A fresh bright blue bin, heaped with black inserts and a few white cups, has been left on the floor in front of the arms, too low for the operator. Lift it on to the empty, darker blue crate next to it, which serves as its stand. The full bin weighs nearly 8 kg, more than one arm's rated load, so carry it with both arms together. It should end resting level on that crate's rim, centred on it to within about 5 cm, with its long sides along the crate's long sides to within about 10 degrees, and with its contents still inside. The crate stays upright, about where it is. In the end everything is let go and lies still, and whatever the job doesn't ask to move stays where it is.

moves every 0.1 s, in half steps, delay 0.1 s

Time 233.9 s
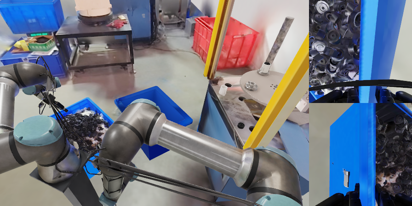C541 R418737403451571550451430551030 L331735495567574490442560556030

R488428514503500505490 L505444511
R488426514503500505490 L505442511
R491426514503500505490 L505442511
R489436513503500505490 L504450509
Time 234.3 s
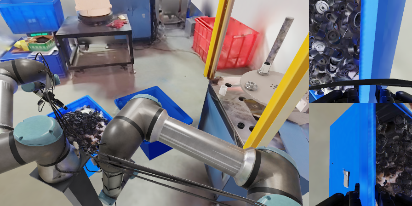C541 R418731403451571550451430551030 L331729495567574490442560556030

R489438513503500505490 L504450509
R489440513503500508490 L503452508
R489444513503500508490 L503456508
R489446513503500508490 L503458508
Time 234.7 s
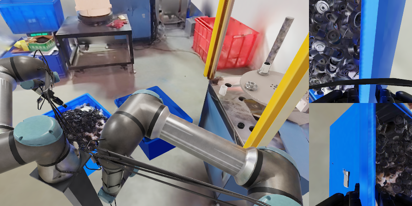C541 R418726404451571551451430551030 L332725496567574490442560556030

R488452511502500506490 L503464508
R488456511503502505490 L502470506
R487462509503502505490 L502476506
R487466509503500505490 L501480504
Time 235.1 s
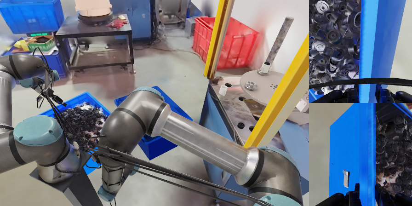C541 R419723404451571550451430551030 L332722496567574490442560556030

R487470509503500505490 L501484504
R486472508502500506490 L501486504
R486474508502500506490 L501486504
R486474508503500508490 L501488504
R486474508503500508490 L501488504
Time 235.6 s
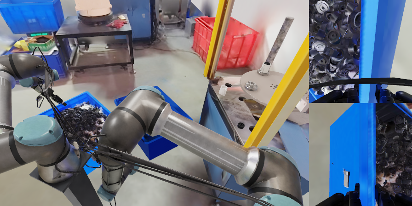C541 R419723404451571550451430552030 L332721496567574490442560556030

R486474508505500506490 L501488504
R486474508505500506490 L500488503
R486474508505500506490 L500488503
R486474508503500505490 L500488503
R486474508503500505490 L500488503
R486476508503500505490 L500488503
R486476508502500506490 L500488503
R486474508502500506490 L501486504
R486470508502500506490 L501484504
R487466509503500508490 L501478504
R487462509505502506490 L500474507
R488454511505502506490 L502468506
R489448513505502506490 L503462508
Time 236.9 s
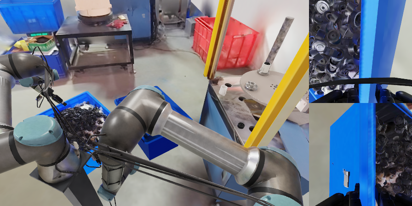C541 R419722404451571550451430552030 L332720496567574490442560556030

R489440513505500506490 L503454508
R489434513503500505490 L504448509
R489440513502500506490 L501454509
R491438514502500506490 L503452510
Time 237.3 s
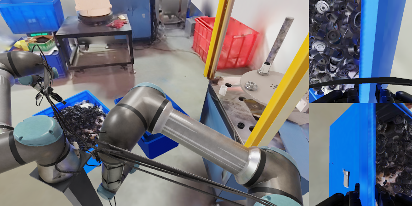C541 R419718405451571551451430551030 L333717497567574490442560556030

R489436513502500506490 L504450509
R491438514502500506490 L504450509
R491434514503500505490 L503446510
R489432515503500505490 L502444513
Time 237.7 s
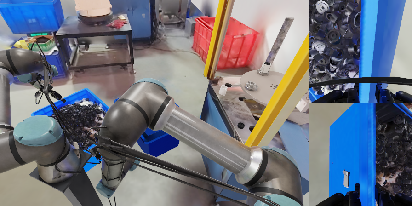C541 R420714405451571550451430552030 L333712497567574490442560556030

R489432515503500505490 L501444512
R489430515503500505490 L502442513
R488430518503500505490 L500440514
R490430517503500505490 L502442513
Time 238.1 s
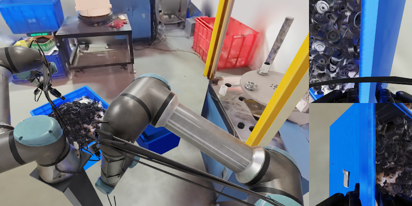C541 R420709406451571551451430551030 L333707498567574490442560556030

R488430518502500506490 L500440514
R488428518503500508490 L500440514
R488430518503500508490 L500440514
R488428518505500506490 L500438514
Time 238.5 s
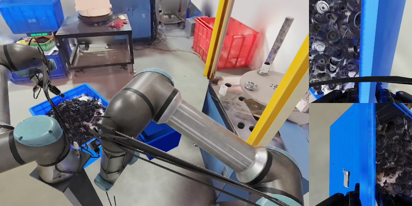C541 R420703407451571550451430552030 L333702499567574490442560556030

R488428518503500505490 L500438514
R489434515503500505490 L502446513
R489436515503500505490 L501448512
R488438514503500505490 L501450512
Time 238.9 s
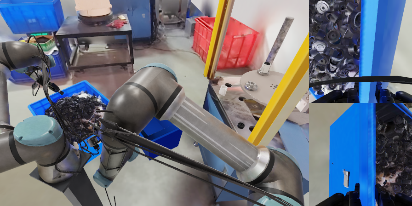C541 R420698409451571551451430551030 L333697500567574490442560556030

R487442512503500505490 L500454510
R487444512503500508490 L500456510
R487452509503500508490 L499462508
R487456509503500508490 L500466507
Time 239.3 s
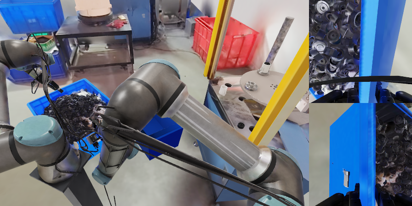C541 R420694409451571551451430551030 L333693501567574490442560556030

R487462509503500505490 L499472506
R489466508503500505490 L499478506
R489470508503500505490 L499480506
R489472508503500505490 L499484506
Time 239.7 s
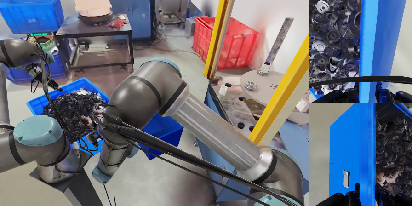C541 R420693409451571550451430551030 L333691501567574490442560556030

R489472508503500505490 L499484506
R489474508503502505490 L499484506
R489474508503502505490 L501484504
R489474508503502505490 L501484504
R487474507503500508490 L501486504
R487474507503500508490 L501486504
R487474507503500508490 L499486506
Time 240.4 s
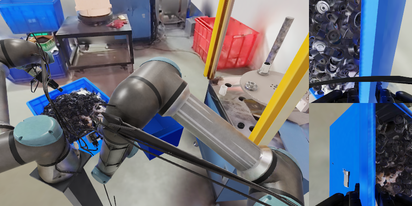C541 R420693409452571551451430552030 L333691501567574490442560555030

R487474507503500508490 L499486506
R489474508505500506490 L499486506
R489474508503500505490 L499486506
R489472508503500505490 L501484504
R489470508503500505490 L501482504
R487466509503500505490 L499478506
R487460509503500505490 L499474506
R487454509505500506490 L499466506
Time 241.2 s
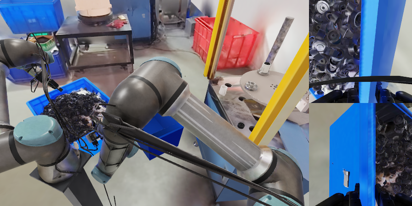C541 R420692409451571551451430551030 L333691501567574490442560556030

R485448510503500508490 L499460506
R485440510503500508490 L497452507
R484432512503500508490 L497446507
R485438510503500505490 L497452507
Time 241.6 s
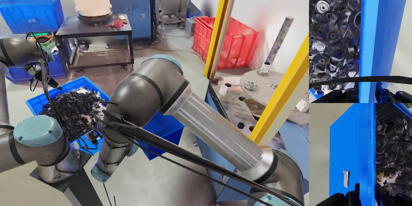C541 R420689410451571551451430551030 L333688502567574490442560556030

R484436512503500505490 L497450507
R484434512503500505490 L496448505
R485434510505500506490 L496448505
R484430512505500506490 L496444505
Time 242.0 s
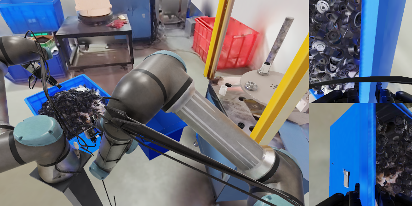C541 R419685410451571550451430551030 L333683502567574490442560556030

R485428513505500506490 L496442505
R485428513505502506490 L496442505
R485426513505502506490 L495440506
R485424513503502508490 L495438506
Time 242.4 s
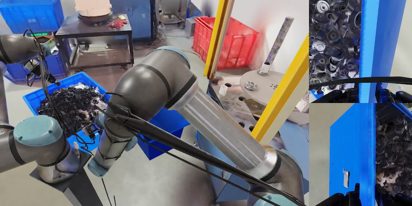C541 R419680410451571551451430551030 L332678503567574490442560556030

R487426512502500506490 L496440505
R485424510502500506490 L496440505
R485424510502500506490 L496438505
R485426510505500506490 L496440505
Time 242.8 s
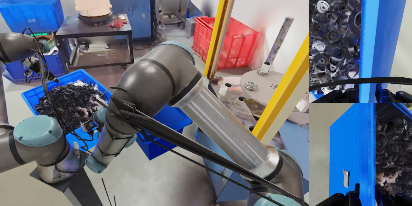C541 R418675411451571550451430552030 L332673503567574490442560556030

R485424510505500506490 L495438506
R485424510505500506490 L495438506
R487432512505500506490 L496446505
R487434512503500505490 L496448505
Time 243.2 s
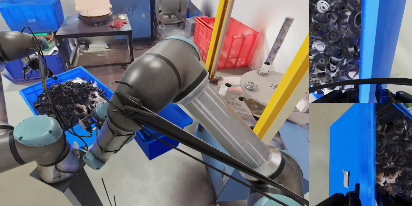C541 R418669411451571551451430551030 L332668504567574490442560556030

R487436512503500505490 L496450505
R488440511503500505490 L496452505
R487442509503500505490 L495454503
R487448509505500506490 L495460503
